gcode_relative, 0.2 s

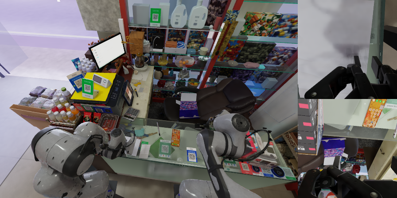R 345 -362 382, 44 1 -90, -1 100 1, 89. L 283 188 32, 0 -1 -100, -99 17 0, 29. Camera -71 -25 1117, 65 3 -76, 5 -100 1

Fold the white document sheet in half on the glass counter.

T2 G91 G1 X4.4 Y-0.3 Z29.5 A0.0 B0.0 C0.1 S69.9
